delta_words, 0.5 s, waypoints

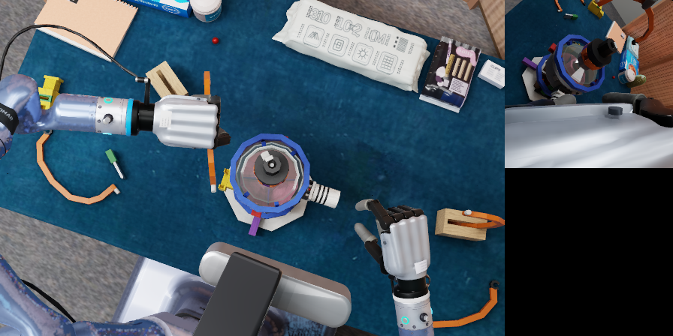R 188 1020 84, -70 55 45, -2 -65 76, 29, tips -23 81 133, -28 128 133, -29 84 76, -47 87 73, -63 88 64. L -77 1006 239, 22 98 1, 94 -21 -26, 12, tips 31 93 129, 37 124 129, 36 85 76, 53 87 71, 71 91 66. Camera 1363, 0 99 17, 100 0 0

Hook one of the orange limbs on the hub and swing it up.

R left 106 up 32 away 69 tipaway 7 ccw 16 tipleft 5 close 3 L right 9 up 43 near 42 tipaway 8 cw 10 tipright 2 close 12t500500500i500500500
